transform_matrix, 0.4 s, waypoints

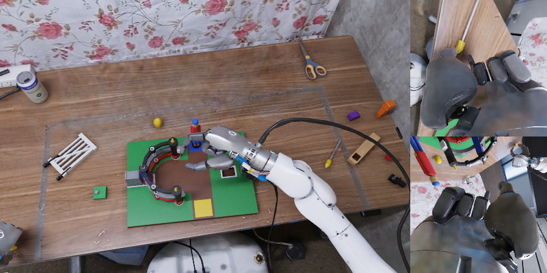R 446 28 262, -4 81 -58, -96 -20 -21, 30, tips -67 -145 225, -65 -184 227, -24 -140 128, -9 -151 127, 10 -155 115. L 356 577 32, 5 46 -89, 99 -11 0, 30, tips -67 153 208, -66 192 209, -31 151 116, -11 156 108, 6 158 101. Camera 112 38 1037, 45 -8 -89, -17 -98 0
right matrix: 0.287 -0.957 -0.044 0.446 -0.550 -0.202 0.811 0.028 -0.784 -0.209 -0.584 0.262; gripper: 0.030; thumb: -0.067 -0.145 0.225; index: -0.065 -0.184 0.227; middle: -0.024 -0.140 0.128; ring: -0.009 -0.151 0.127; little: 0.010 -0.155 0.115
left matrix: 0.098 0.994 0.053 0.356 0.882 -0.111 0.459 0.577 0.462 0.002 -0.887 0.032; gripper: 0.030; thumb: -0.067 0.153 0.208; index: -0.066 0.192 0.209; middle: -0.031 0.151 0.116; ring: -0.011 0.156 0.108; little: 0.006 0.158 0.101

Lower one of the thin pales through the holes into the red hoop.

right matrix: 0.289 -0.956 -0.043 0.445 -0.550 -0.203 0.810 0.028 -0.784 -0.210 -0.584 0.262; gripper: 0.033; thumb: -0.067 -0.146 0.225; index: -0.064 -0.184 0.227
left matrix: 0.100 0.994 0.051 0.356 0.883 -0.112 0.457 0.587 0.459 0.000 -0.888 0.011; gripper: 0.028; thumb: -0.068 0.153 0.208
